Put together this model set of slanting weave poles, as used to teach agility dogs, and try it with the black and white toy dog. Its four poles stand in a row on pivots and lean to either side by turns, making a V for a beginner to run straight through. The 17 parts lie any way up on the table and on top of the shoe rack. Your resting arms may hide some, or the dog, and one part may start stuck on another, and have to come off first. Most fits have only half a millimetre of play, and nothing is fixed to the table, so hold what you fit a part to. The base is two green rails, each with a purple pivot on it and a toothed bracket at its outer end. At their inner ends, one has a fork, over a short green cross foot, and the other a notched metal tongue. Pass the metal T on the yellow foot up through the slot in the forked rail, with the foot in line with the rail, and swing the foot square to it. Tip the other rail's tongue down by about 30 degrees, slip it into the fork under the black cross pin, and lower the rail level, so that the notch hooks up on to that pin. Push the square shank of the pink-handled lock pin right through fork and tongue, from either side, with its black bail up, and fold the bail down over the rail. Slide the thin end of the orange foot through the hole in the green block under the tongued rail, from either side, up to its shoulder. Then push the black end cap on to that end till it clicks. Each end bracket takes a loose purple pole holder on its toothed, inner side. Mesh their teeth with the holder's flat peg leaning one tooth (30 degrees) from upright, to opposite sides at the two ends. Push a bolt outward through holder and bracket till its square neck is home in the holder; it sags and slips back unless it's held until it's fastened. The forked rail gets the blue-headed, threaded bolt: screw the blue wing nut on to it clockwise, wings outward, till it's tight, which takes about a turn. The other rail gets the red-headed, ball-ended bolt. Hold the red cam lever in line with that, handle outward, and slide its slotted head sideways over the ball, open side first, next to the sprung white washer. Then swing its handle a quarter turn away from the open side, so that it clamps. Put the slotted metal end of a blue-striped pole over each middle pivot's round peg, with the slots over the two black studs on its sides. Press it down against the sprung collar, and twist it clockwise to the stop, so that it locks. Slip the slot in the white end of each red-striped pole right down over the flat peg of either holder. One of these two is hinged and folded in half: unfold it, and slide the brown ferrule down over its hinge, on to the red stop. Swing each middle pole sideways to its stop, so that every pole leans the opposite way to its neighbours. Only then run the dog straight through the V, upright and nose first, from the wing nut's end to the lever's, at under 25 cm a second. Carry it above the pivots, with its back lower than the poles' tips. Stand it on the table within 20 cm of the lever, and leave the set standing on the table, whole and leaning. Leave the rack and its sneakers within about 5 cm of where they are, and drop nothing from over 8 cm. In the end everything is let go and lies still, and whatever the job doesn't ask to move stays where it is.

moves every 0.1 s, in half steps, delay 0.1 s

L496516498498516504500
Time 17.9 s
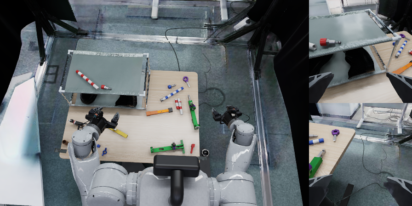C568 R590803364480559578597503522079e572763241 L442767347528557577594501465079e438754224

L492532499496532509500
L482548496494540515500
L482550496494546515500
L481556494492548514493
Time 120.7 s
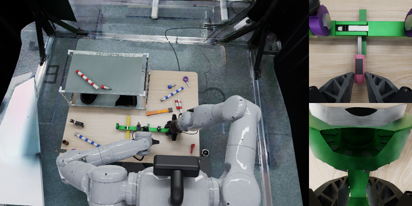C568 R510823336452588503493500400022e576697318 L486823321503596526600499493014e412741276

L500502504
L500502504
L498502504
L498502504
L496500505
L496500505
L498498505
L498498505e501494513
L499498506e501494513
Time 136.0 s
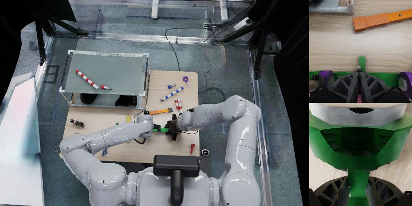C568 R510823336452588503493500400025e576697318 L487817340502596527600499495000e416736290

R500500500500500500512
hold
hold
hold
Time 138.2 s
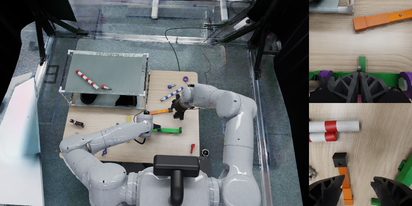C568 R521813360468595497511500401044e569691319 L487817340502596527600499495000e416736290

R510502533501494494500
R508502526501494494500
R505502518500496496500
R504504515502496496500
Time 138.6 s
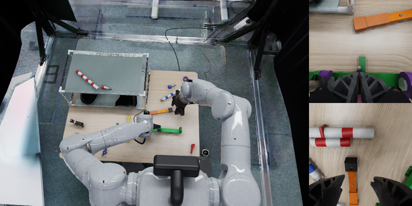C568 R523812366472596496514500401044e565693320 L487817340502596527600499495000e416736290

R505504513
R503502512500496496500
R505502513
R503502512
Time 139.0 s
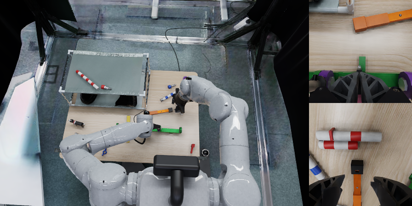C568 R523812369474596496516500401044e564695320 L487817340502596527600499495000e416736290

R503504503
R501504498
R502504496
R502502496
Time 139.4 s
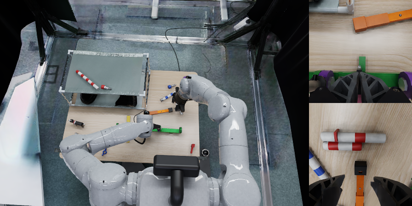C568 R524813370474597496517500401044e563696320 L487817340502596527600499495000e416736290

hold
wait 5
R496522500501498498500
R492538499
R490544493
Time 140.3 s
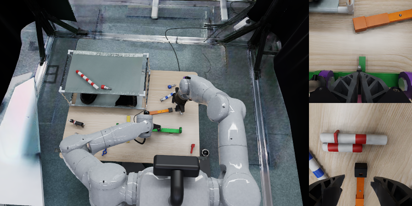C568 R523816370475597496518501402044e562699320 L487817340502596527600499495000e416736290

R493536495
R495528498
R495524498
R495520498
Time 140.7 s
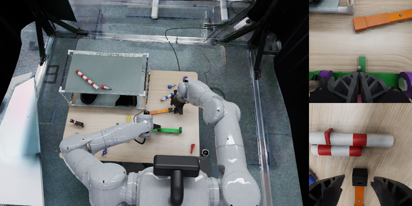C568 R522822370475597496517501402044e560705319 L487817340502596527600499495000e416736290

R495518496
R495516496
R496516498
R496516498
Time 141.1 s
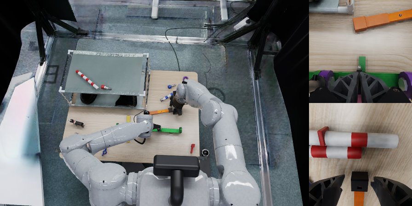C568 R521825369475597496517501402044e558708318 L487817340502596527600499495000e416736290

R497510497
R499506497
hold
hold
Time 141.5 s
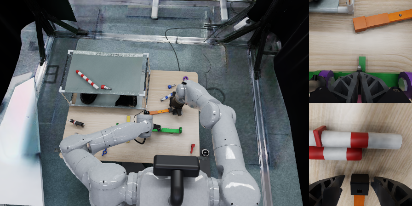C568 R521826369475597496517501402044e558710318 L487817340502596527600499495000e416736290

hold
hold
hold
R500500500500500500467
R500500500500500500467
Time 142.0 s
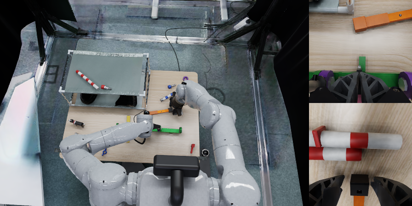C568 R521826369475597496517500402032e558710318 L487817340502596527600499495000e416736290

R500500500500500500478
R500500500500500500488
R500500500500500500488
R500500500500500500488
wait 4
R500484500 L498484495
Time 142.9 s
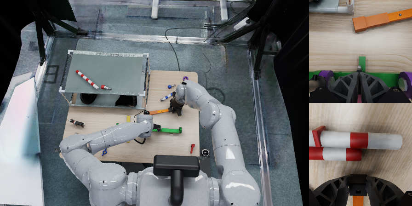C568 R521826369475597496517500402024e558709318 L487817340502596527600499495000e415735290

R500470500 L498468490
R500456504 L505454489
R500450504 L508448492
R503444499 L507448490
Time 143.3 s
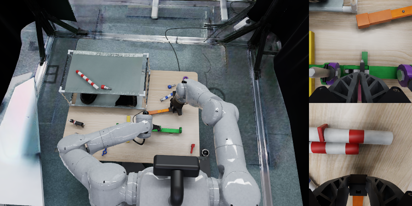C568 R521820368476597495518500402024e560702319 L486811337501596526600500495000e413734290

R506440496502498501490 L506450487
R517420481502494501490 L505452469
R525402467502492501490 L505454454e479476497
R536398457502490501490 L506458441e478476495
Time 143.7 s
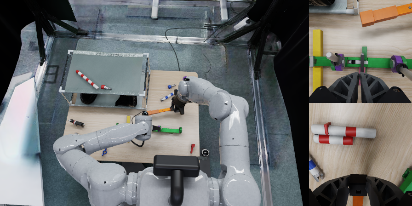C568 R524806363475597494522500402024e565687319 L485803331501596527600500496000e410731289

R541404450502490501490 L504460441
R551436433500490500490 L504466447
R559460421500490500490 L505472454
R561484415500490500490e559454469 L505484474
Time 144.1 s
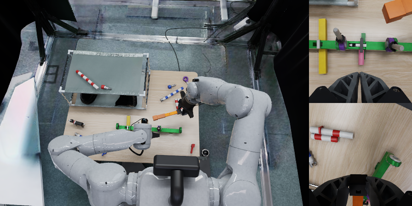C568 R534794350476597493530500405024e575669314 L485796321501596527600500496000e407727288

R556492422500492500490e555466469 L506494492e496480514
R546516430500494500490 L503498499e498476519
R542536440500492500490 L501496503
R534554447497492501490 L504496502
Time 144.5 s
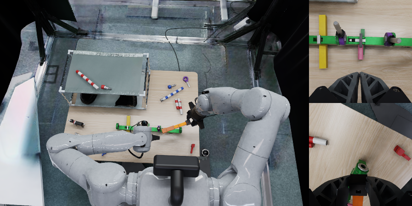C568 R544796336477597492537501407024e582666311 L485796320502596527600500495000e407725289

R529564454497494501490 L504496500
R525568458498494499490 L504496500e499484513
R523566462498494499490 L504496500e499480517
R518556469 L501494503
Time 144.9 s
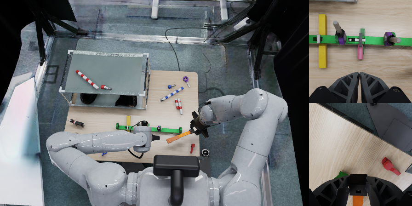C568 R549809329478597491541501409024e584673313 L485796320502596527600500495000e407724290

R516546474498496499490 L504496502
R508526486 L504496500
R502510496 L504496500e499492506
L504496500
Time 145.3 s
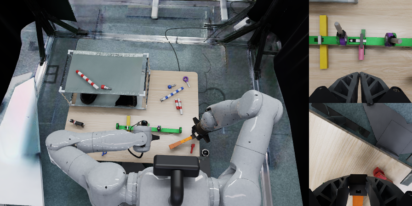C568 R551815325478597489543499410024e584678314 L485796320502596527600500495000e407722292

L504496500
L504496500
L504496500
L504496500
L504496500
L504496500
L504496500
L504498502
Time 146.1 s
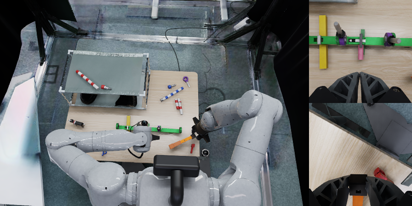C568 R551815325478597489543500410024e584678314 L485796320502596527600500495000e407722293

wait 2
L523502497500516500500
L544506495500532500500
L551510494500538500514
L548510495502536501508
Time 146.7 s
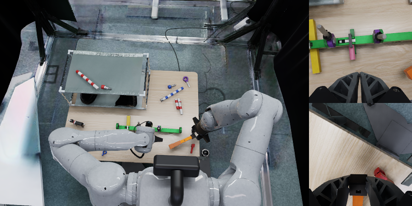C568 R551815325478597489543500410024e584678314 L492797319507596526597499477003e410723295

L551510494502536501509
L552510492500536500500e532494538
L548512495500536500511e532490538
L545510498501538503509
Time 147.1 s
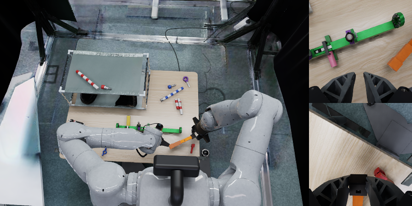C568 R551815325478597489543500410024e584678314 L503798317514596524588499452015e416724301

L548510495499536502512
L550510496500536500508
L549512497502536501512
L548512495502536501508
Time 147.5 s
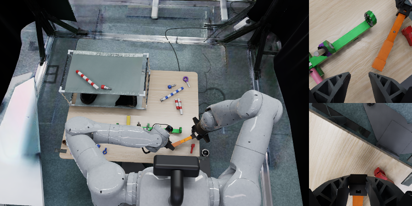C568 R551815325478597489543500410024e584678314 L513800316519596519572499430030e422723307

L528506497500522500505
L522506499499518502506
L529506499501522503506
L531506498502522501500
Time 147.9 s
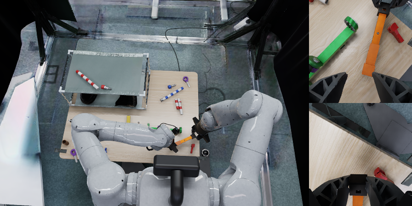C568 R551815325478597489543500410024e584678314 L520802315522596515559499419039e427723310

L516504498500512500500
L513504499500510500500e516482518
L515504500500512500500e519478521
L514504504502512501500
